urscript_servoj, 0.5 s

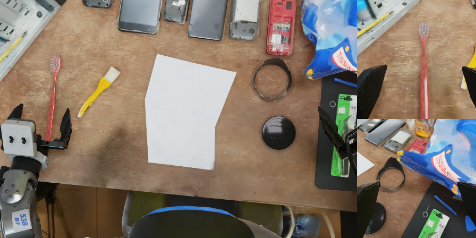R joints 11 -25 -40 -40 16 53 58, 217 -232 134, 75 40 -53, 45 -89 -5, 82. L joints 28 33 24 -20 -31 19 -18, 203 281 44, 85 -9 -52, -10 -100 0, 82. Camera 168 3 878, 3 4 -100, 0 -100 -4
servoj([0.1900, -0.4411, -0.6970, -0.7029, 0.2801, 0.9302, 1.0081]) # right
rq_move(0) # right
servoj([0.4927, 0.5737, 0.4274, -0.3554, -0.5365, 0.3352, -0.3147]) # left
rq_move(0) # left

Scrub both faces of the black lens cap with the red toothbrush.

servoj([0.3998, -0.4347, -0.1763, -0.9182, -0.0215, 0.9589, 0.8263]) # right
servoj([0.4928, 0.5736, 0.4274, -0.3546, -0.5365, 0.3351, -0.3147]) # left
